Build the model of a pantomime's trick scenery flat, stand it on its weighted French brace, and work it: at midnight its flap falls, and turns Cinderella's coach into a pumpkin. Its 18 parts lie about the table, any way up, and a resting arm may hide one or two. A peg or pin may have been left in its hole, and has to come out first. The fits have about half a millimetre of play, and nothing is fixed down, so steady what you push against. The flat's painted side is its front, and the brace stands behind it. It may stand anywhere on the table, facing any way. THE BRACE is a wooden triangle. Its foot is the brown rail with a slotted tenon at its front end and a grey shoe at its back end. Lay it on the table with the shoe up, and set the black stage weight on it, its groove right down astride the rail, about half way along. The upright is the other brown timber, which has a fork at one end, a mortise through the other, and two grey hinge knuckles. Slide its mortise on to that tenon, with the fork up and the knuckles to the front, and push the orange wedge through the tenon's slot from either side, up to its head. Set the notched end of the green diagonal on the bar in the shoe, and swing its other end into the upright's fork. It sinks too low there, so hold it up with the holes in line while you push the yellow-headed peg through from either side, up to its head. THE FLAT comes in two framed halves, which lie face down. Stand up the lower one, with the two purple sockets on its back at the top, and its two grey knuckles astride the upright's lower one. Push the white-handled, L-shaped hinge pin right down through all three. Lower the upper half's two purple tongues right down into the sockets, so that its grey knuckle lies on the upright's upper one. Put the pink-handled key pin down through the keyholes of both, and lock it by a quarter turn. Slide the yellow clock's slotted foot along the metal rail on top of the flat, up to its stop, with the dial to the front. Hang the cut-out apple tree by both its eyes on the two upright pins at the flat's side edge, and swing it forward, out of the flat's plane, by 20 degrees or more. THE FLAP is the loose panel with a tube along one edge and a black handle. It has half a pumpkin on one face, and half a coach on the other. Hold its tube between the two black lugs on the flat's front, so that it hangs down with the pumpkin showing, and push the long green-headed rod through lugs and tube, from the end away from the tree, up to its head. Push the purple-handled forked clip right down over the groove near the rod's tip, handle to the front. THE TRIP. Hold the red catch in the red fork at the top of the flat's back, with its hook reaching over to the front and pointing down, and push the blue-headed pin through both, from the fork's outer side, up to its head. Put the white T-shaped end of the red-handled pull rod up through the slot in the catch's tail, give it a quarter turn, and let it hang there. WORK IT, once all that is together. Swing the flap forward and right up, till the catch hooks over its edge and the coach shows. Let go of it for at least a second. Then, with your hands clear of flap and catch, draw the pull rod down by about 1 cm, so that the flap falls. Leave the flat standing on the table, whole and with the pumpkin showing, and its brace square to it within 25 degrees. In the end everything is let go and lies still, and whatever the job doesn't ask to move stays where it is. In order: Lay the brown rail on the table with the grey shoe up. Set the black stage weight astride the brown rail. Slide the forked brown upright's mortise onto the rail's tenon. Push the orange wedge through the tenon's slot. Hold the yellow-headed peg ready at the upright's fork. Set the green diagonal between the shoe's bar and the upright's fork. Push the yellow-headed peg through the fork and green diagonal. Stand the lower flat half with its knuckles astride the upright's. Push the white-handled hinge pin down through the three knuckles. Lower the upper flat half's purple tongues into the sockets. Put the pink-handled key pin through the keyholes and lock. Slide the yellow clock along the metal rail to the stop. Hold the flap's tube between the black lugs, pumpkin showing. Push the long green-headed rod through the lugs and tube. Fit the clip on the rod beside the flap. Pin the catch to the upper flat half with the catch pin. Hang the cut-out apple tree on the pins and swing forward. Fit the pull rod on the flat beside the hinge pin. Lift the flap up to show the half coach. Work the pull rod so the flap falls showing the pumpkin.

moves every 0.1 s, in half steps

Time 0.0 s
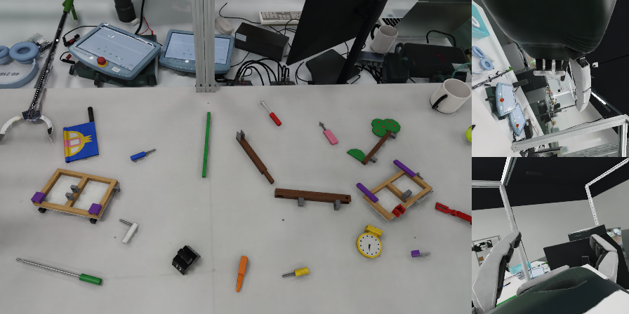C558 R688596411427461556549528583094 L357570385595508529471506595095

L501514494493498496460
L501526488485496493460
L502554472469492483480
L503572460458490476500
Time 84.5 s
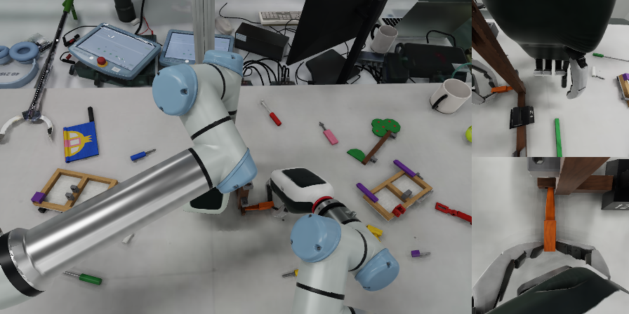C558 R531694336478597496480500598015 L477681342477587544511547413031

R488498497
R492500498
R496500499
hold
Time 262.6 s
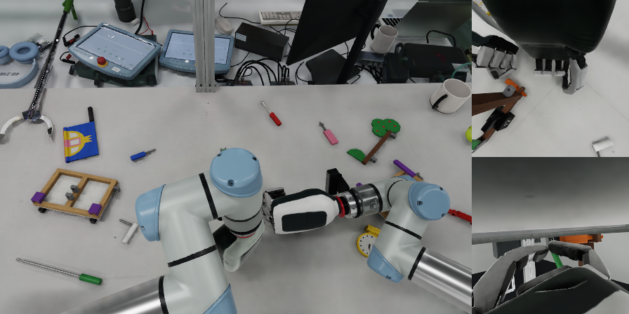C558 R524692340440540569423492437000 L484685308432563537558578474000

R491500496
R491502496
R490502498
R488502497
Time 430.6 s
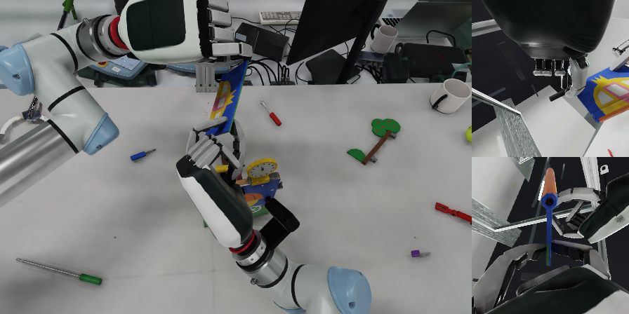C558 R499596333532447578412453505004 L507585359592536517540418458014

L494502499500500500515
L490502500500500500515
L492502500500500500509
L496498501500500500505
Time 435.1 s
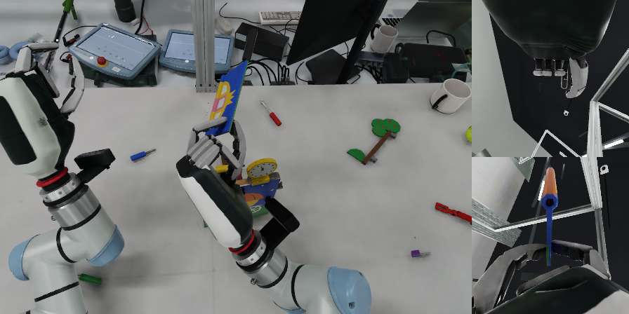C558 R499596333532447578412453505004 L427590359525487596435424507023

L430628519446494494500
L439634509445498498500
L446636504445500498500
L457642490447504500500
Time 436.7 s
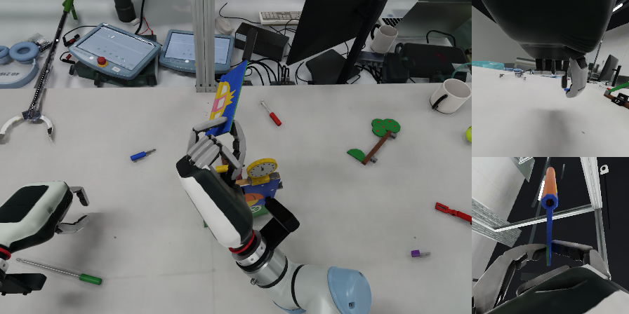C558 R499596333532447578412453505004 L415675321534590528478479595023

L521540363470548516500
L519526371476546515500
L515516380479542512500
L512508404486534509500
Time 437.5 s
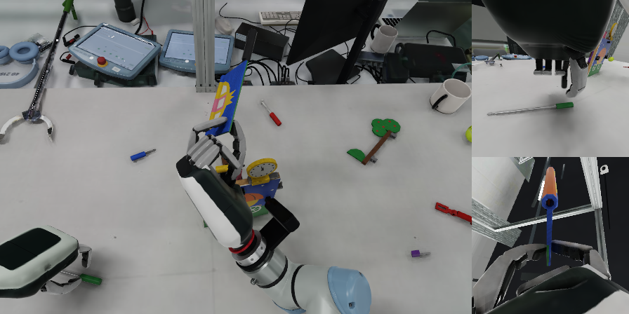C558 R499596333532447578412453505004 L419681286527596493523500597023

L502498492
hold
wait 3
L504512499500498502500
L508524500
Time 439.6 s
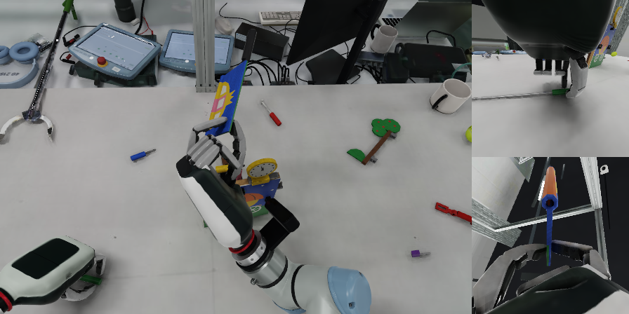C558 R499596333532447578412453505004 L423694285525597494521501598023

L502504502500498502495
L502506502500500502488
L503504503500500500488
L502502502500500500486
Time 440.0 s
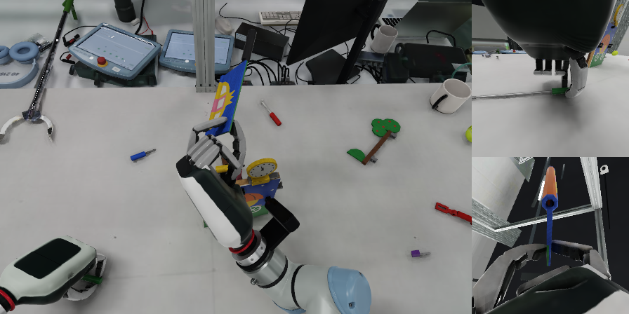C558 R499596333532447578412453505004 L424695285524597494520501598014

L500500502500500500489
L500500500500500500490
L500500500500500500490
hold
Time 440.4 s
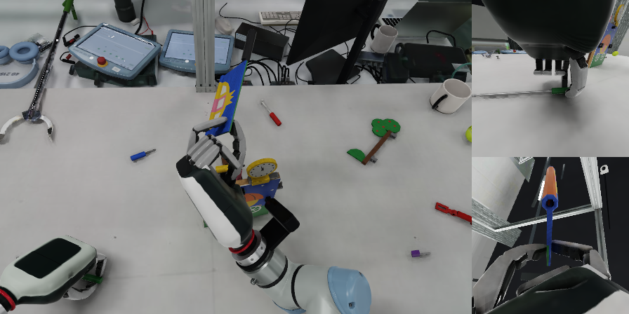C558 R499596333532447578412453505004 L424695285524597494520501598014

hold
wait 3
R519502498
R538502496500500498500
R578498491503500497500
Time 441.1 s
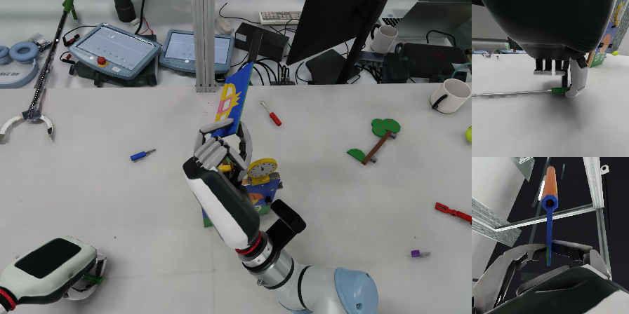C558 R503597333532446578411454504004 L424695285524597494520501598014

R603496489503498495500
R625488490
R627484492
R617486510494504507500
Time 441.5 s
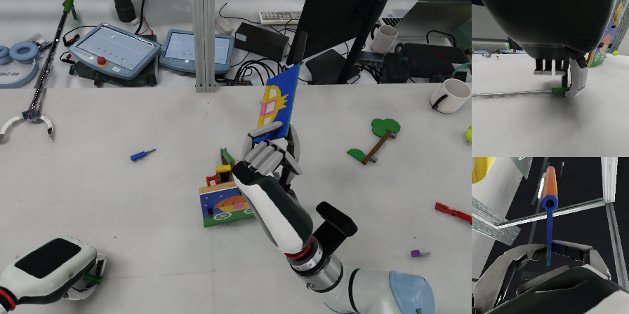C558 R524595331531445578411455503004 L424695285524597494520501598014

R603494525491506512500
R603508554482510527500
R610516568476512534500
R613534579468514542500
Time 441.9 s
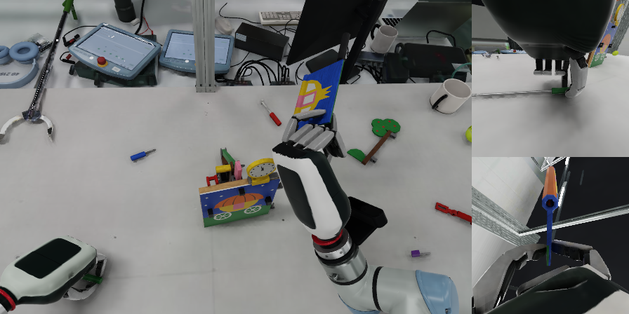C558 R543596340543461581420442515004 L424695285524597494520501598014

R613546579467514544500
R611558572466512550500
R609566570466512552500
R603572560466506560500
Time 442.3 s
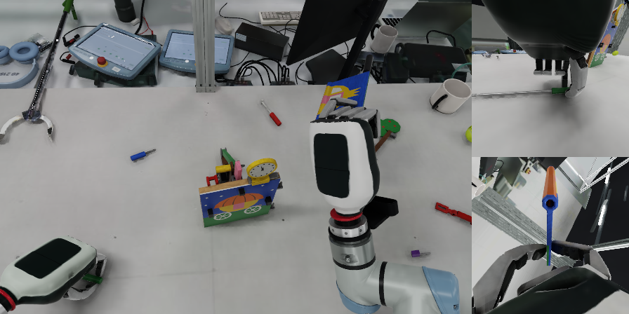C558 R563607353556496583443425535004 L424695285524597494520501598014

R600574558468502567500
R585578548471498575500
R574578546470496577500
R551580538472490580500
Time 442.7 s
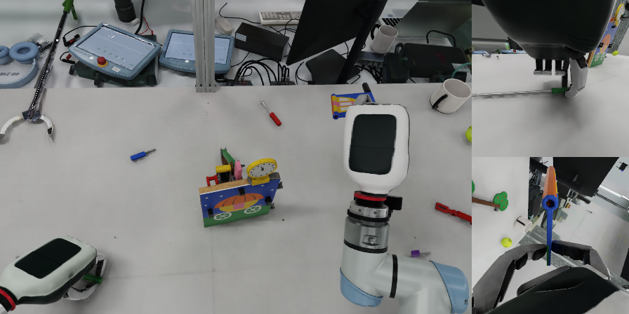C558 R578621362547537580481416550004 L424695285524597494520501598014

R540578534474488578500
R515572524476486579500
R503570521474486578500
R481562512476482579500
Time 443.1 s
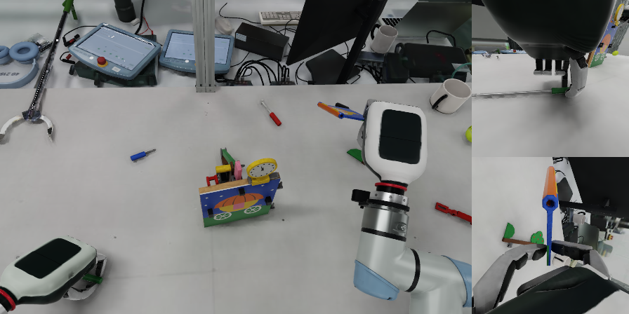C558 R580634367512566574518425564004 L424695285524597494520501598014

R472554508476480579500
R455538498478478579500 L500488500
R448528494478476577500 L500478500
R436512485478474577500 L500454500
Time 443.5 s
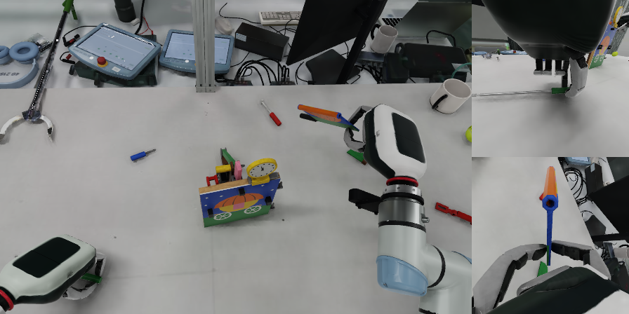C558 R571641366467571563539450577004 L424692285524597494520501598014

R431500478479472575500 L498438500
R426480467479470575500 L513438499501502496490
R425466458479468575500 L525452499499502494490
R428448447479466573500 L555468500497504487490
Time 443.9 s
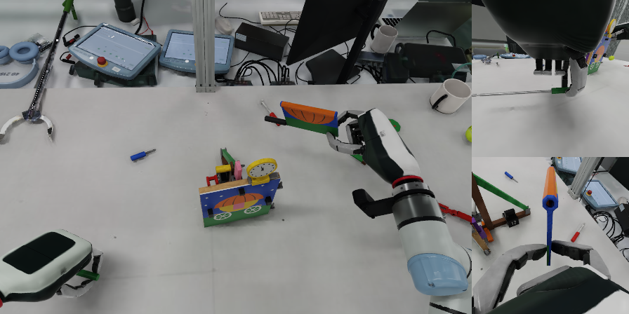C558 R557637360426551543539482590004 L427682285527596494521501598014

R430436437479464573500 L578468499496504483490
R439424427481462567500 L611466499494506474490
R446418420481460565500 L628456498495506470490
R460412413482460560500 L642446499493510466490
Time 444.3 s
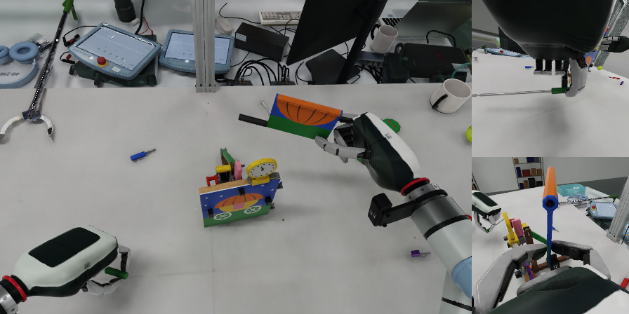C558 R545623346403517517518507598004 L447675285542590489525500597014

R469412409483460556500 L640442497493510466490
R480440409480462541500 L640436499493512466490
R484468410481462530500 L638434497493512466490
R491538424475468509500 L637432500493514466490
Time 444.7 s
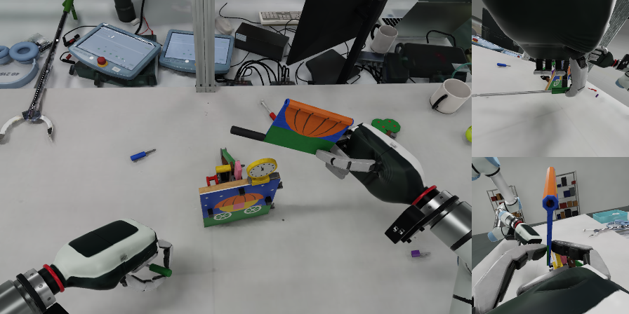C558 R541614329401492492490521597004 L473663284559579481532498595014

R494584435475474492500 L637432500494516464490
R502626447474480478500 L631432503495516466490
R507634450475480476500 L627434502497516467490
R511638451475482476500 L608442504498516473490
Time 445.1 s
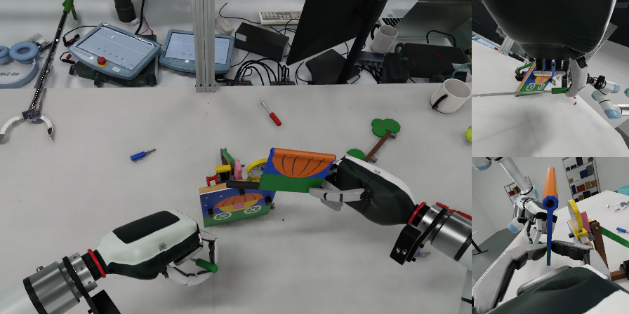C558 R540635319402501479480538590004 L497651285572564473541493591014

R515634452475484476500 L593448505498514475490
R510626455475488474500 L565462504500512482490
R503626458475488474500 L551470503499508485490
R478614470477490476500 L530482503500506492490
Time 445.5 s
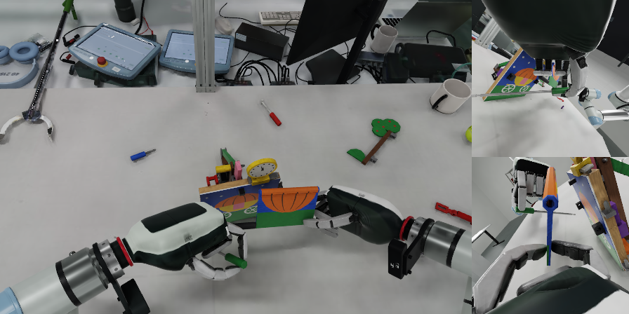C558 R541658311405512470481555581004 L509644285576555467546488588014

R457608482478492479500 L520488502
R426582491482492481500 L506496501
R412566492484492482500
R422546484480492487500
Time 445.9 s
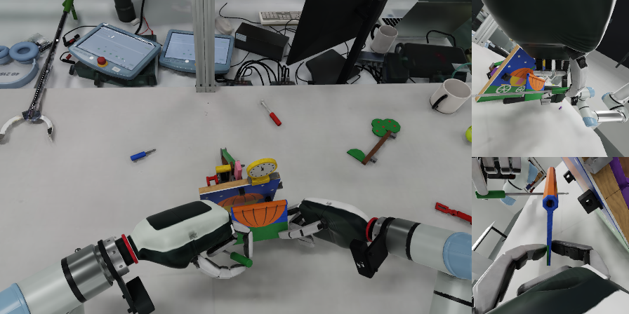C558 R529673309409519463484566573004 L510643286577554466547488588014

R442540475476492488500
R471526475477494495500
R487520485482498496500
R499510494490500498500
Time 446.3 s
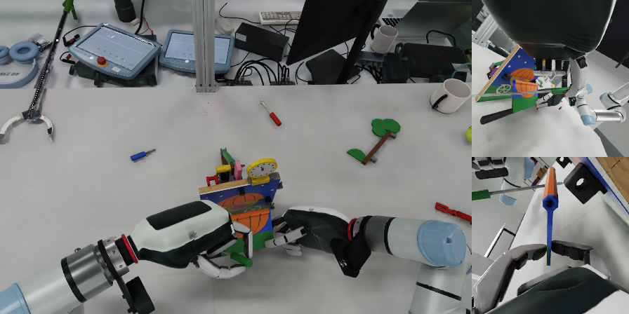C558 R523678305411518458485576563004 L510643286577554466547488588014

R500504498
hold
hold
hold
R499498506503498503500
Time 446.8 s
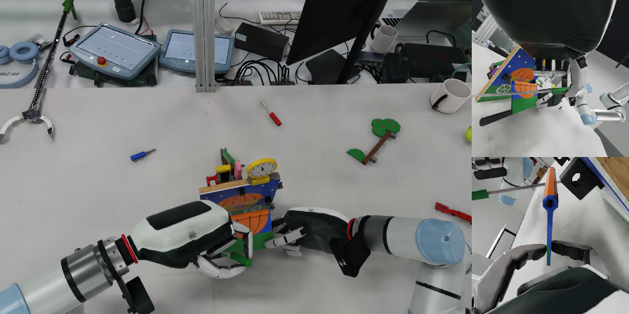C558 R523678305411518458485576563004 L510643286577554466547488588014

R496498507505496505500
R497500512505496503500
R497502514
R500502510
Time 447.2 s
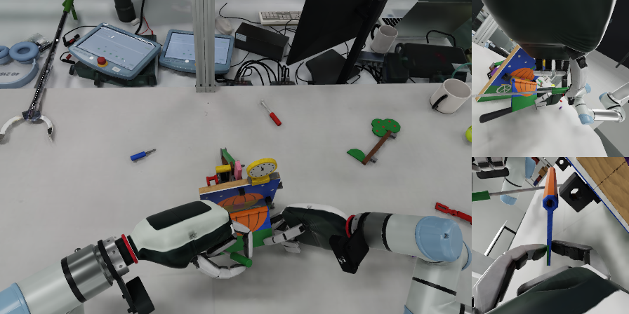C558 R522678307412517456483574564004 L510643286577554466547488588014

R501504504
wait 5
R502502500
R500502502
R499502504
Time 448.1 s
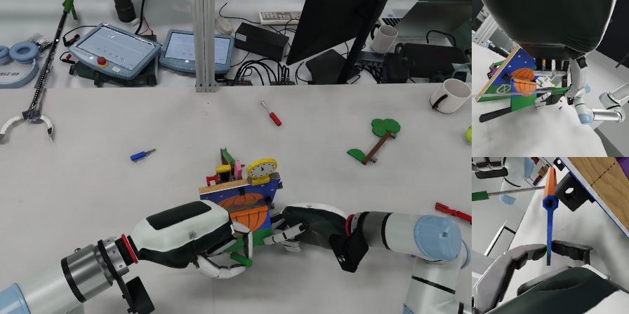C558 R522679307412517456483575564004 L510643286577554466547488588014

R499502506
R498500510
R496498509
R495496511
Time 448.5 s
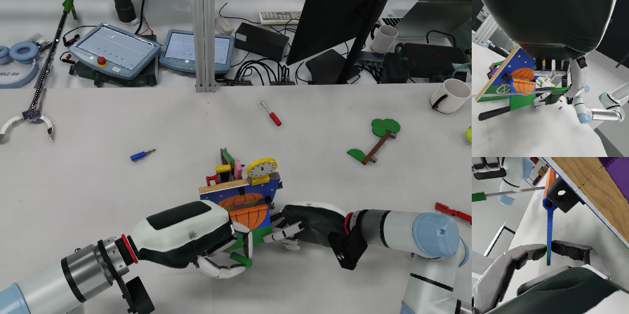C558 R522679309412518456483575564004 L510643286577554466547488588014

R496496509
R497498512
R495498513
R494498517
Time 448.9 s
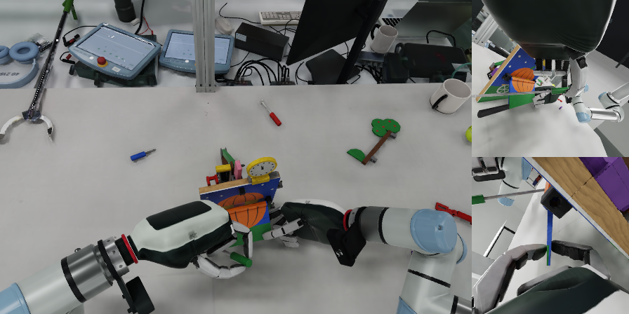C558 R522679310412518456483575564004 L510643286577554466547488588014

R495496511
R497498505
hold
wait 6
L485488501500498498490
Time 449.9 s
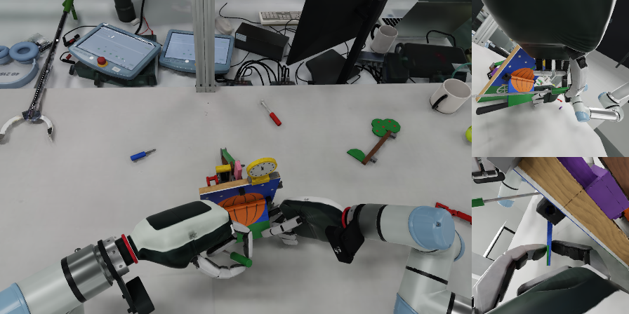C558 R521679312412517456483575564004 L510643286577554466547488588014

L471478502501496496490
L456456523503486488490
L453444543504478482490
L445428572504470474490
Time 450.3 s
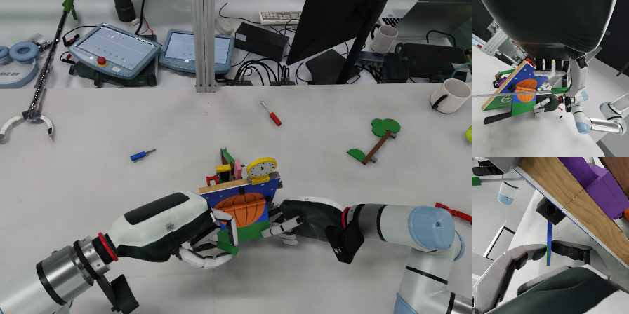C558 R521679312412517456483575564004 L502636291584548475537483591014

L440424585503466470490
L427420596504462466490
L421424597504460466490
L411428595502462466490
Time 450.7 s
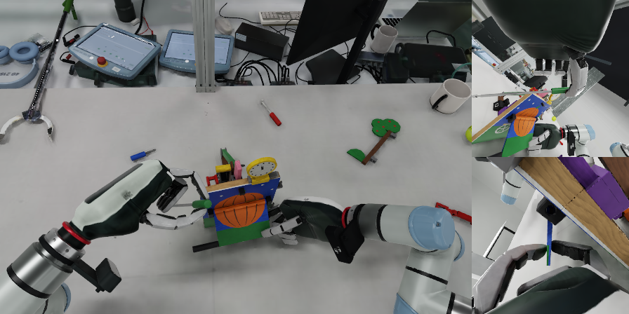C558 R521679312412517456483575564004 L489621308595530497510476597014

L405432593500462463490
L397442593501460461490
L395450593501460459490
L389460590499460459490
